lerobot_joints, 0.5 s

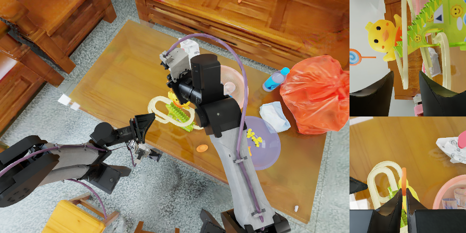R joints 43 125 135 -45 -19 -17, 392 118 501, 35 77 -54, 93 -37 7, 5. L joints -16 80 2 72 30 96, 295 169 361, 69 -72 -8, -1 10 -99, 36. Camera 151 -3 986, 29 14 -95, 44 -90 0
{"right_j1.pos": 43.3, "right_j2.pos": 124.7, "right_j3.pos": 135.0, "right_j4.pos": -44.5, "right_j5.pos": -19.1, "right_j6.pos": -17.2, "right_grip.pos": 6, "left_j1.pos": -15.9, "left_j2.pos": 79.7, "left_j3.pos": 2.4, "left_j4.pos": 71.8, "left_j5.pos": 29.9, "left_j6.pos": 96.0, "left_grip.pos": 41}

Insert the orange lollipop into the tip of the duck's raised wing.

{"right_j1.pos": 43.7, "right_j2.pos": 124.5, "right_j3.pos": 133.8, "right_j4.pos": -43.8, "right_j5.pos": -18.1, "right_j6.pos": -17.0, "right_grip.pos": 0, "left_j1.pos": -18.4, "left_j2.pos": 85.5, "left_j3.pos": 6.2, "left_j4.pos": 73.9, "left_j5.pos": 27.4, "left_j6.pos": 94.9, "left_grip.pos": 33}
